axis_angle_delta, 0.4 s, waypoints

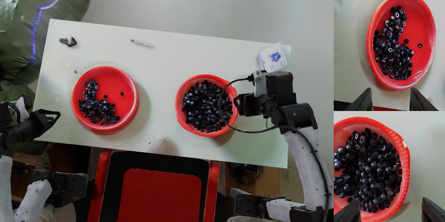R 357 -244 201, 31 31 -90, 27 -93 -23, 62. L 234 388 163, 50 -35 -79, 43 -69 58, 38. Camera 143 -10 1060, 17 2 -98, 11 -99 0

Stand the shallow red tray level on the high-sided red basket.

right position: 2.6 -8.1 2.0; rotation: 0.58 -0.40 0.71 20.7; gripper: 6.1
left position: -0.7 -1.8 -4.4; rotation: -0.87 0.07 0.49 17.7; gripper: 3.8
